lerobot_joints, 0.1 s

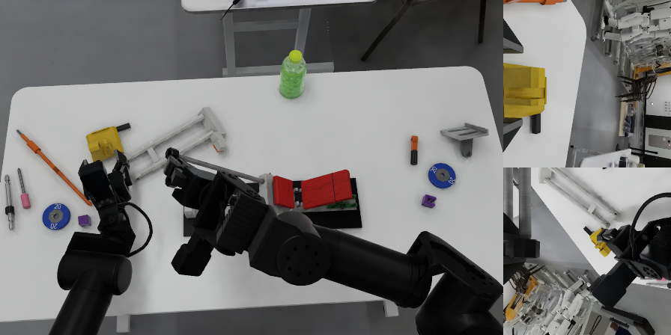R joints -44 -16 66 -104 75 5 57, 492 141 276, 67 51 -53, 1 72 70, 14. L joints -17 25 -32 -64 43 -4 30, 606 337 59, 90 28 -34, 30 -95 0, 65. Camera 154 25 1107, 37 -2 -93, -6 -100 0
{"right_j1.pos": -44.1, "right_j2.pos": -16.4, "right_j3.pos": 65.8, "right_j4.pos": -104.1, "right_j5.pos": 75.0, "right_j6.pos": 4.8, "right_j7.pos": 57.1, "right_grip.pos": 13, "left_j1.pos": -17.3, "left_j2.pos": 25.5, "left_j3.pos": -31.8, "left_j4.pos": -63.6, "left_j5.pos": 42.9, "left_j6.pos": -4.3, "left_j7.pos": 30.5, "left_grip.pos": 61}

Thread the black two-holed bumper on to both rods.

{"right_j1.pos": -44.9, "right_j2.pos": -17.5, "right_j3.pos": 67.3, "right_j4.pos": -104.3, "right_j5.pos": 74.4, "right_j6.pos": 5.8, "right_j7.pos": 56.6, "right_grip.pos": 0, "left_j1.pos": -17.3, "left_j2.pos": 25.5, "left_j3.pos": -31.8, "left_j4.pos": -63.6, "left_j5.pos": 42.9, "left_j6.pos": -4.3, "left_j7.pos": 30.5, "left_grip.pos": 61}
